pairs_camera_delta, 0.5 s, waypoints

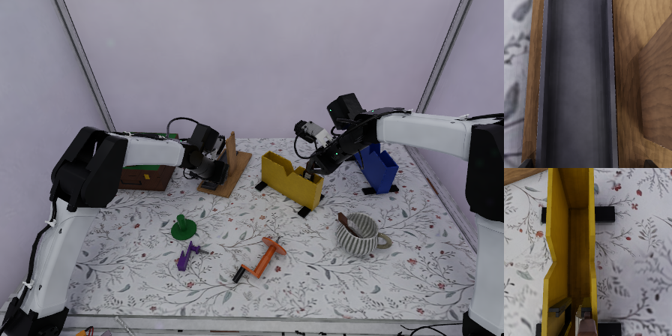R 171 -2 794, -41 38 83, 66 -50 56, 25. L -119 25 939, 21 25 95, 94 20 -27, 65. Camera 654, -2 -76 -65

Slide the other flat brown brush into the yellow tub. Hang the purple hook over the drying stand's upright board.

R: position x=+15 y=-30 z=-44 rotation rx=+8.0 ry=+11.2 rz=+5.3 grip=+1 | L: position x=-24 y=-19 z=-98 rotation rx=-4.5 ry=+0.0 rz=+8.3 grip=+1
